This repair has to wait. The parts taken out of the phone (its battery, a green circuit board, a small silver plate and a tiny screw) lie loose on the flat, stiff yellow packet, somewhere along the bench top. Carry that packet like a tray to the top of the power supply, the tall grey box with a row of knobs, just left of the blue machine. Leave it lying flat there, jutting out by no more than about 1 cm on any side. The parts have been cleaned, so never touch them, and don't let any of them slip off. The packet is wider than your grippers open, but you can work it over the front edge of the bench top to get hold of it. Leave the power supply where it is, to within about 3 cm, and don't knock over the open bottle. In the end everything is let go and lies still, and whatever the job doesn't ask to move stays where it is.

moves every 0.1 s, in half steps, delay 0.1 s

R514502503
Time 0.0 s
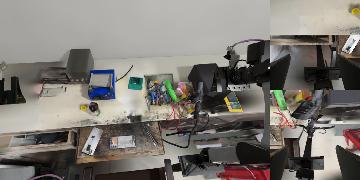C558 R600627336496587549600500509087 L377628315495588547600501510087

R529504509
R553510517502502500500
R566512524
R568514526504496502500
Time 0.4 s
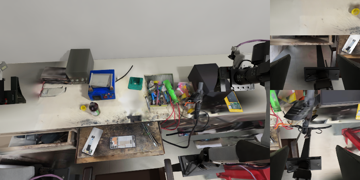C558 R607628337499587549600498505087 L377628315495588547600501510087

R568514526504494504500
R568512528506492504500
R570508530508492503500
R546498528510492501500
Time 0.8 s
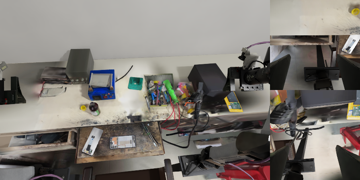C558 R621632340499588548600499502087 L377628315495588547600501510087

R548494528512492501500
R558492529512494501500
R573496534512496501500
R552498530510494501500
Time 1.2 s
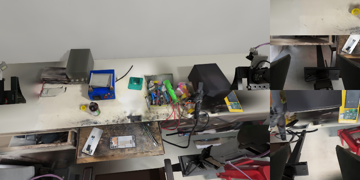C558 R632633343500587549600499502087 L377628315495588547600501510087

R550500530510494501500
R558496531512494501500
R573498536514496501500
R554498529510496501500
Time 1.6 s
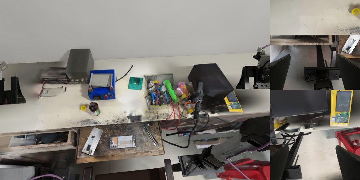C558 R642635346500586551600500501087 L377628315495588547600501510087

R549506534510496501500
R553506539512496501500
R562514545512498501500
R549512534508498503500
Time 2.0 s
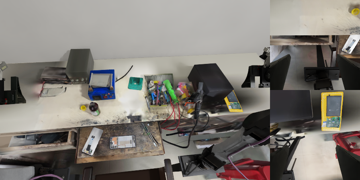C558 R653638350500585552600499501087 L377628315495588547600501510087

R541520540508498503500
R540524548510498501500
R548534554510498501500
R535528539506498503500
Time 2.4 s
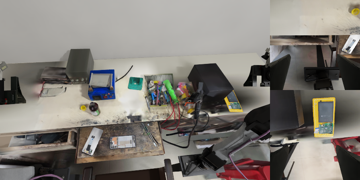C558 R661644356501584554600499500087 L377628315495588547600501510087

R527534542506500503500
R524536552508500501500
R525546558508500503500
R515544541501500506500
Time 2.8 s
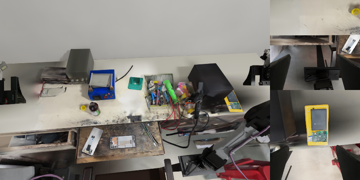C558 R668650362502583555600498500087 L377628315495588547600501510087

R508550545501502506494
R509544557506502503494
R507550565506502503500
R498550546
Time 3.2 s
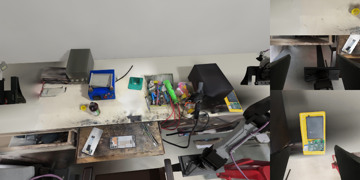C558 R671659369502583556600498499081 L377628315495588547600501510087

R500550542
R507536541
R506532543
R505530541
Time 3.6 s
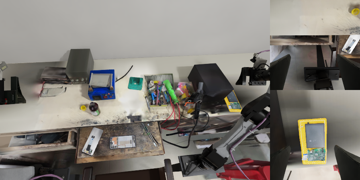C558 R672667374500583555600500499081 L377628315495588547600501510087

R503524536
R503516532
R502510528
R502508528
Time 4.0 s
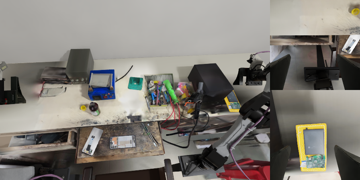C558 R673673378500584555600501499081 L377628315495588547600501510087

R502508528
R500510528504504500500
R500512526
R498508522
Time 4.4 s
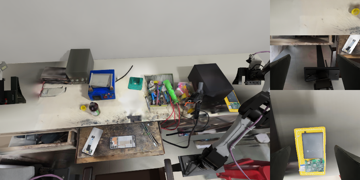C558 R674674380501583555600500498081 L377628315495588547600501510087

R497508516
R497504516
R497500516
R497498516
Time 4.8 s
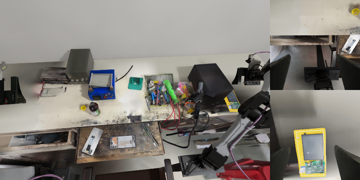C558 R674675381501583555600501497081 L377628315495588547600501510087

R497498516
R497498516
R497500516
R497498516
R497500516
R497500516
R497500516
R497498516
R497500516
R497500516
R497500516
R497500514
R497500516
R497500516
R497500516
R497500516
R497500516
R497498516
R495500512
R497498510
R497498508
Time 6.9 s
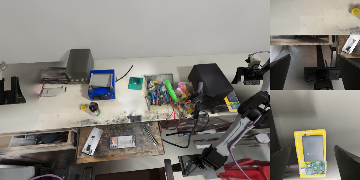C558 R674675381501583556600501497081 L377628315495588547600501510087

R497498508
R497508512500500500491
R497518514498500500491
R496538522494498499480
R496552526490498499485
R496550522490498501492
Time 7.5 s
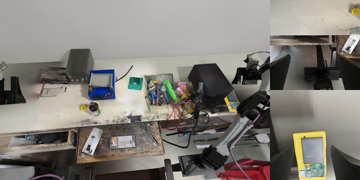C558 R674678383501584554600500498062 L377628315495588547600501510087

R495544516490500501485
R499532516494500499485
R501522514496500498492
R497520514
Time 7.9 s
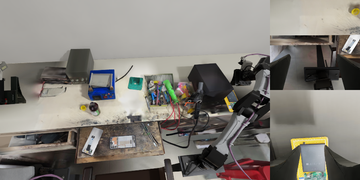C558 R674686386500587550600501498043 L377628315495588547600501510087

R495520512496500500500
R495520512
R497516510
R495514508496500500495
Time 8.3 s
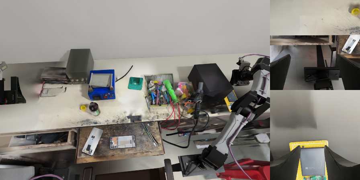C558 R674689387500588548600500499043 L377628315495588547600501510087

R497514510496500500495
R495514510
R495514508
R496508506
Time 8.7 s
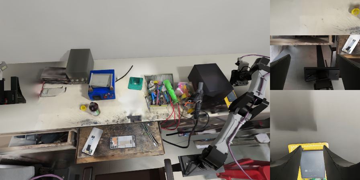C558 R674691387500588547600500499039 L377628315495588547600501510087

R496504504
R496504504
R494506503
R494504503
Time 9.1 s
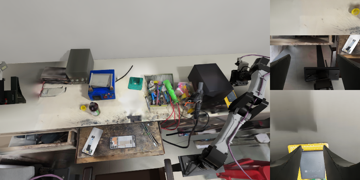C558 R674691388501588547600500499039 L377628315495588547600501510087

R494506503
R494506503
R494504503
R494504503
R494506503
R494504503
R494504503
R494506503
R496504504
R494504503
R494504503
R494506503
R494506503
R494506503
R494506503
R494506503
R494506503
R496506502
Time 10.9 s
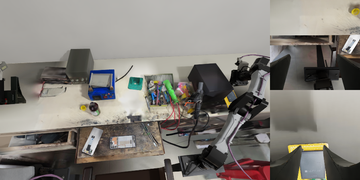C558 R674691388501588547600500499039 L377628315495588547600501510087

R498506502
R498504500
hold
hold
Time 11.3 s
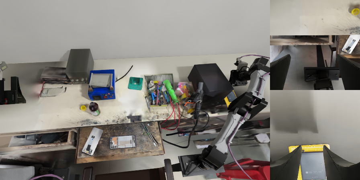C558 R674692388500589546600500499039 L377628315495588547600501510087

hold
R500504500500500500493
R498508500500500500493
R498514498500500502484
R494506496498500502487
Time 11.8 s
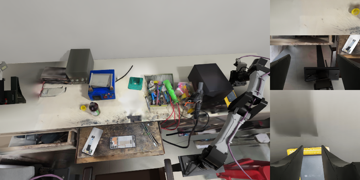C558 R674695388500589546600501499030 L377628315495588547600501510087

R500484502504500498493
R500484504504500498489
R496488500504500498489
R498482500504500498494
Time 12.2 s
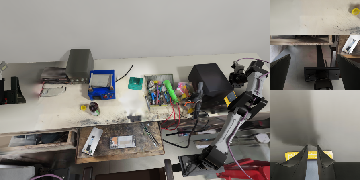C558 R674699388499589545600502499012 L377628315495588547600501510087

R496482498502500500490
R496488498502500500491
R496490498
R494496497
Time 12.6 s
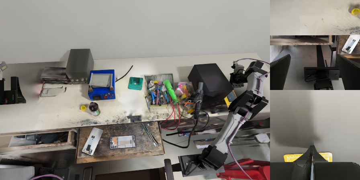C558 R674700388500589546600501499000 L377628315495588547600501510087

R494502496
R500500500
R500500500500500500500
hold
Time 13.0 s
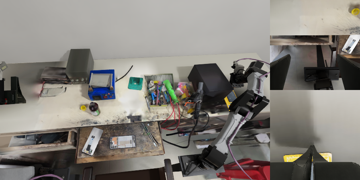C558 R674700389500589546600501498000 L377628315495588547600501510087

hold
hold
hold
hold
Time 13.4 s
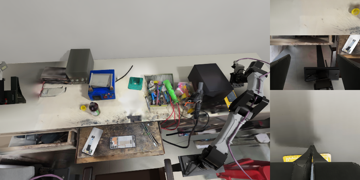C558 R674699389501588547600500498000 L377628315495588547600501510087

hold
hold
R498502496
R499502494
R497504488
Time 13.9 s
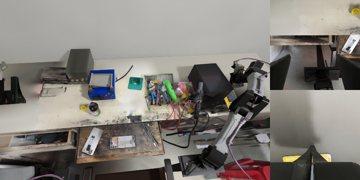C558 R674700389501588547600500498000 L377628315495588547600501510087

R498506482
R498508474
R499508466496498504500
R499508460494498503500
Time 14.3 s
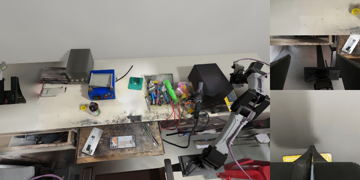C558 R674700389502587548600499499000 L377628315495588547600501510087

R499508460496498504500
R502508458496500504500
R504508456496500506500
R506508456496500504500
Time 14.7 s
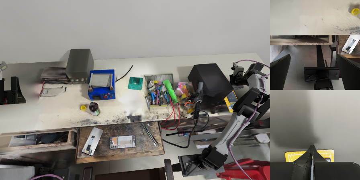C558 R672700385501588548600499500000 L377628315495588547600501510087

R508508458
R507508462496500504500
R509508463494500503500
R509508463
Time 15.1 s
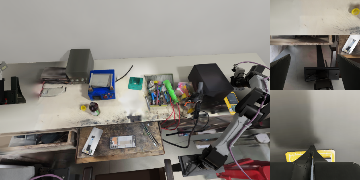C558 R672700382500588548600499500000 L377628315495588547600501510087

R509508465
R509508467
R511506469
R511506471
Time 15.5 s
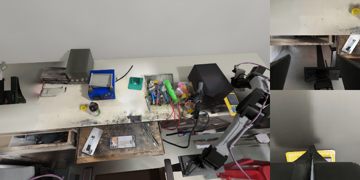C558 R672700380500588548600500500000 L377628315495588547600501510087

R510506475
R510506477
R510506477
R510506477
R510506477
R510506477
R512506477
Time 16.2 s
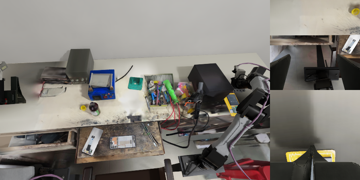C558 R672700379500588548600500501000 L377628315495588547600501510087

R510506481
R509506483
R509506483
R510506479
R510506477
R509506471
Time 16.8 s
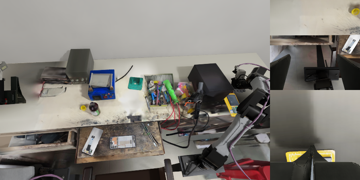C558 R672700379499588548600501500000 L377628315495588547600501510087

R509506467
R509506469
R509504471
R507502485498502500500
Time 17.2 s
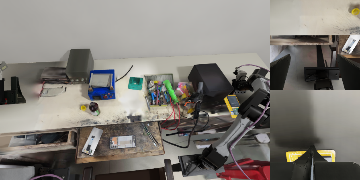C558 R672700376499588548600501500000 L377628315495588547600501510087

R506500495
R507494511504502500500
R506488527508502501500
R506464527511508507514
R508440525515514513506
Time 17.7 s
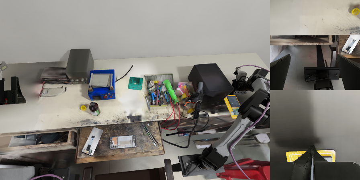C558 R672699375499588548600501500001 L377628315495588547600501510087

R509414515520520524506
R508398505524526530500
R513404489527530534507
R512408479529532535500
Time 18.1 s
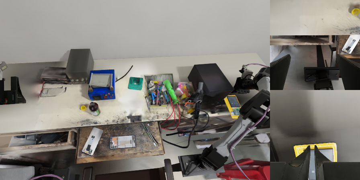C558 R672693374494586550598514489008 L377628315495588547600501510087

R507414468531532535506
R501422460531532535500
R500436458531530537506
R498446454529530539500
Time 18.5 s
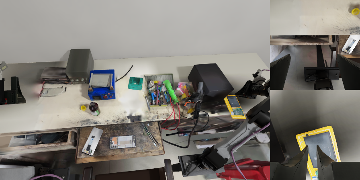C558 R675688366489580559591532473015 L377628315495588547600501510087

R498452454529530539506
R500450454529530537500
R500446456529528537506
R502444456529528537500
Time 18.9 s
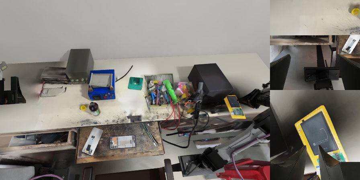C558 R676689355486572568575552460022 L377628315495588547600501510087

R504444456531528535506
R506446454531528535500
R504446452529528535506
R506448452529528533500
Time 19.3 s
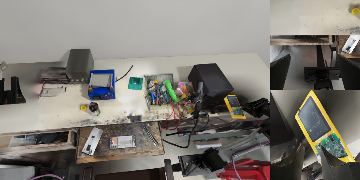C558 R677689344485563576555569453030 L377628315495588547600501510087

R506454452529528533500
R506458454529528533500
R506466458529528533500
R505468464528524528500
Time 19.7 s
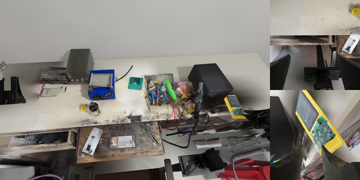C558 R678691334489553584532582452032 L377628315495588547600501510087

R504464476524518524500
R505464484521514518500
R507468489519512514500
R505472488517510511500
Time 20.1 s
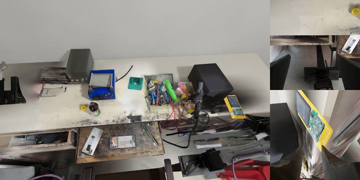C558 R678692328492546588514588455032 L377628315495588547600501510087

R507472489515510509500
R509474491515508507500
R508472495514506505500
R506474495514506505500
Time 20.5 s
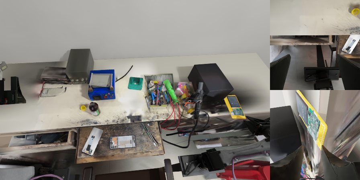C558 R678693326495543590506590457032 L377628315495588547600501510087

R507478493514506505500
R507478493512504505500
R508476497510502503500
R508476501510500501500
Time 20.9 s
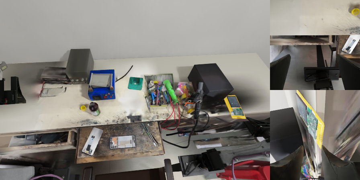C558 R678693324497541591501591459032 L377628315495588547600501510087

R508476503510500499500
R508478503508498499500
R506478501508498499500
R508478501508498497500
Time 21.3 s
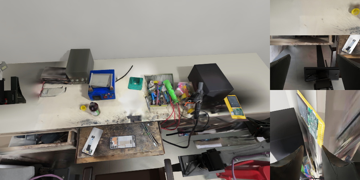C558 R678693324497540591499591459032 L377628315495588547600501510087

R510478503508498495500
R510478503508498495500
R510478503508498495500
R510478503508498495500
R510478503508498495500
R510480501508500495500
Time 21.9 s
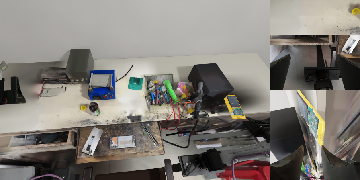C558 R677693324496540592499592460032 L377628315495588547600501510087

R512482501506500495500
R508486501
R506488501
R506490501
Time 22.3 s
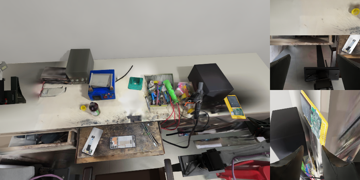C558 R678692324497537593500593463032 L377628315495588547600501510087

R506490501
R506490501
R506490501
R506490501
R506490501
R506492501
R506492503
R506492503
R506492503
R506498503504500498500
R506504503510498499500
R502524500522498500500
R498546500532496505500
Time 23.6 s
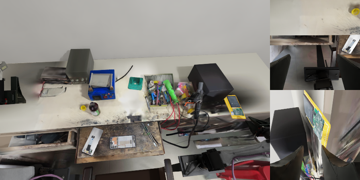C558 R680690325498534594505594467032 L377628315495588547600501510087

R482552498523496516500
R466554503520496528500
R471546510522496520500
R471536508516496521500
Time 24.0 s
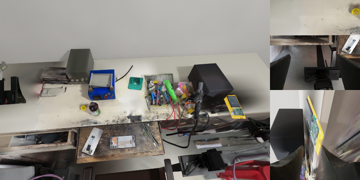C558 R683695325499520598513597481032 L377628315495588547600501510087

R461538509513496535500
R469534513512496529500
R471532514507496531500
R464532517501496538500
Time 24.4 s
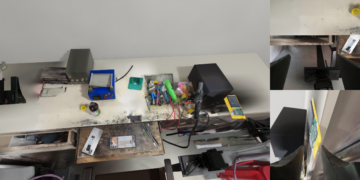C558 R683697326498510599515598491032 L377628315495588547600501510087

R466530519501496530500
R472528522502496522500
R472532520500496526500
R472534518498498528500
